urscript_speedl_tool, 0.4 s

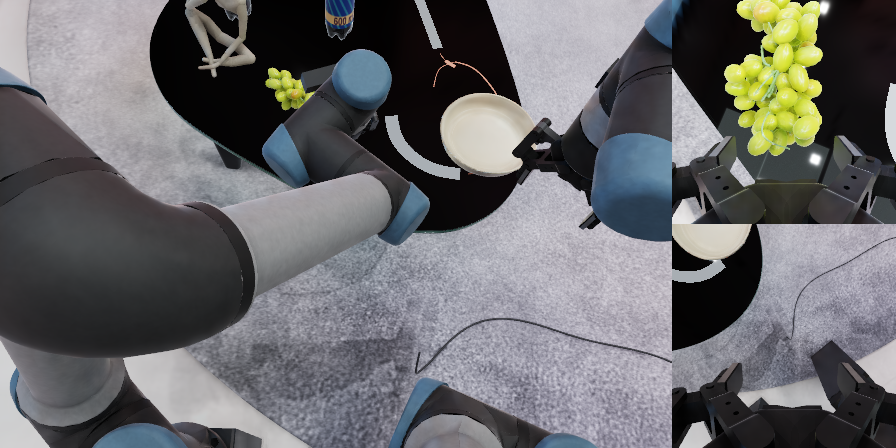R 288 561 301, 1 100 1, 74 0 -68, 85. L 7 780 537, -14 94 31, 93 2 36, 85. Camera 882, 2 90 43, 100 -2 0

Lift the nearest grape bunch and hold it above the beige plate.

speedl(in_tool([0.000, 0.000, 0.000, 0.00, 0.00, 0.00]), a=5) # right
rq_move(0) # right
speedl(in_tool([0.000, 0.001, 0.057, 0.00, 0.00, 0.00]), a=5) # left
rq_move(0) # left
